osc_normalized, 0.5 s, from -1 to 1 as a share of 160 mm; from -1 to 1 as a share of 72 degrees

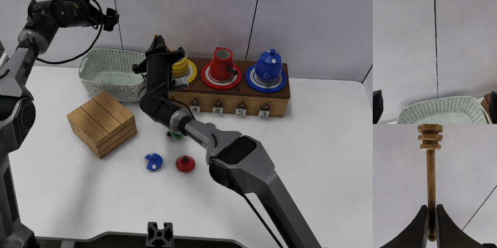R 559 81 245, 99 10 7, -6 90 -43, 6. L 597 249 298, 81 -17 -56, -24 -97 -5, 99. Camera -205 -59 891, 61 5 -79, 9 -100 0

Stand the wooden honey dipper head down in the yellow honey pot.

[0.059, -0.073, -0.225, 0.000, 0.002, -0.006, 1.00, 0.000, 0.000, 0.000, 0.000, 0.000, 0.000, -1.00]
